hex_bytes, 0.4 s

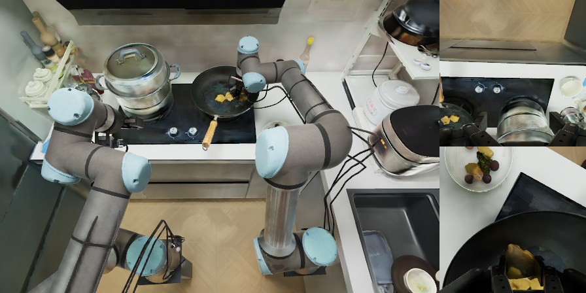R 101 884 784, -1 99 12, -88 5 -48, 43. L -313 655 452, -4 89 46, -100 -2 -5, 88. Camera 1067, 0 87 50, 100 0 0

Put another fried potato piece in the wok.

6A1A73A4C8057D9A51A5E800800800800800800000
